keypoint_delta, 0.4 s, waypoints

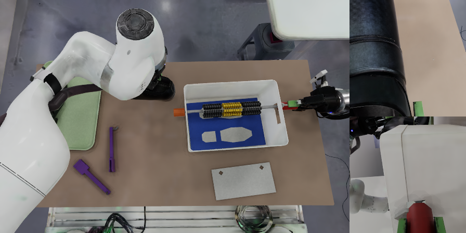R 424 746 222, -100 1 -6, 1 100 0, 29. L -56 676 306, 5 99 13, 29 -14 95, 5. Camera 847, 0 97 23, 100 0 0

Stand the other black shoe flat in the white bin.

R500500500500529500500471500 L497454494514501486505500500
